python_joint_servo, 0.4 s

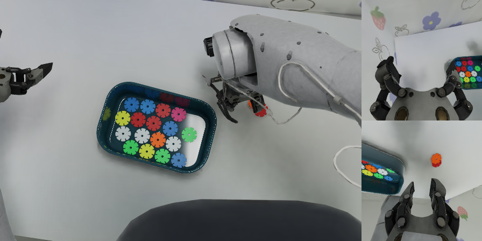R joints 24 -89 -56 -75 61 26 50, 408 -87 101, -12 -9 -99, 30 -95 5, 40. L joints 83 -84 -117 -118 61 -35 -69, 458 347 219, 79 -21 -57, -27 -96 -2, 121. Camera 187 30 1020, 19 1 -98, 5 -100 0
right.servo_j([0.427, -1.562, -0.980, -1.316, 1.073, 0.457, 0.871])
right.gripper.move(0.040)
left.servo_j([1.448, -1.470, -2.044, -2.053, 1.072, -0.606, -1.213])
left.gripper.move(0.121)

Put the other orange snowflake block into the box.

right.servo_j([0.331, -1.534, -1.042, -1.187, 1.005, 0.328, 0.885])
